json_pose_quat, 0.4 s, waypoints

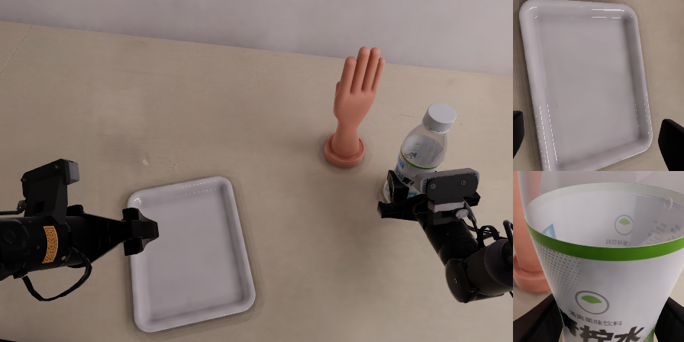R 426 -251 68, 90 31 -31, 32 -95 0, 60. L 188 171 163, 49 -26 -83, 17 -91 39, 99. Camera -8 -58 694, 53 10 -84, 19 -98 0
{"right": {"position": [0.426, -0.251, 0.068], "rotation": [0.098, -0.799, -0.132, -0.578], "gripper": 0.060}, "left": {"position": [0.188, 0.171, 0.163], "rotation": [0.171, 0.948, 0.131, 0.234], "gripper": 0.099}}

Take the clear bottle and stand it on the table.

{"right": {"position": [0.429, -0.251, 0.070], "rotation": [0.099, -0.795, -0.132, -0.584], "gripper": 0.056}, "left": {"position": [0.173, 0.186, 0.153], "rotation": [0.118, 0.957, 0.215, 0.156], "gripper": 0.100}}
